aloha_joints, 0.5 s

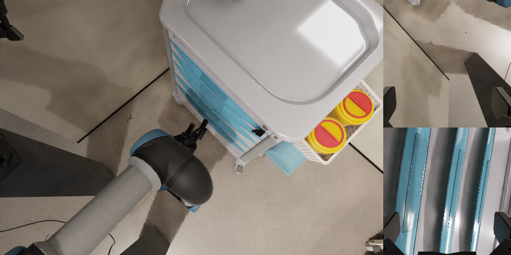R joints -173 26 71 -138 84 77, 564 -14 -312, 73 20 65, -68 14 72, 85. L joints -204 -117 115 -90 -89 18, 338 248 322, 3 0 -100, -67 -74 -2, 85. Camera 350 -197 755, 16 17 -97, 73 -68 0
[-3.563, -2.038, 2.007, -1.575, -1.558, 0.318, 1.00, -3.020, 0.449, 1.235, -2.404, 1.458, 1.340, 1.00]

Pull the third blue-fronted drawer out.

[-3.563, -2.038, 2.007, -1.575, -1.558, 0.318, 1.00, -2.811, 0.508, 1.032, -2.259, 1.814, 1.364, 1.00]
